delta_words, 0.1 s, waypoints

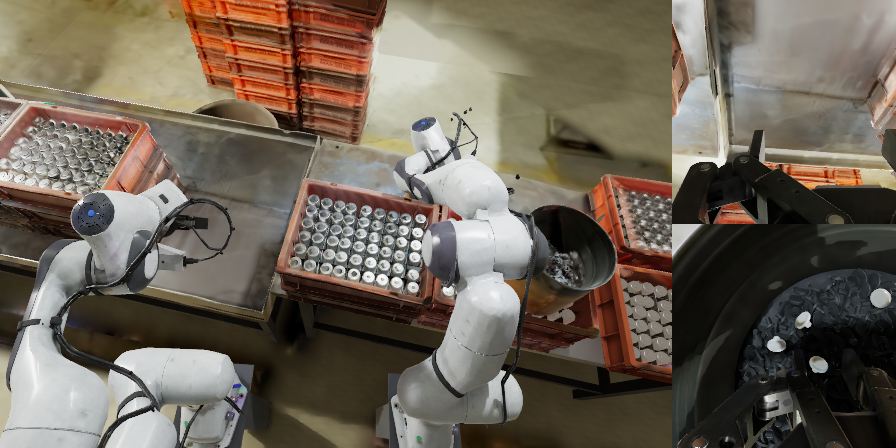R 386 1050 690, 41 91 -12, -58 16 -80, 33. L -365 804 452, 4 89 46, -100 1 7, 88. Camera 1192, 1 87 49, 100 -1 0

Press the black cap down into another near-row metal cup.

R right 1 up 12 near 1 tipaway 3 cw 21 tipleft 9 close 1
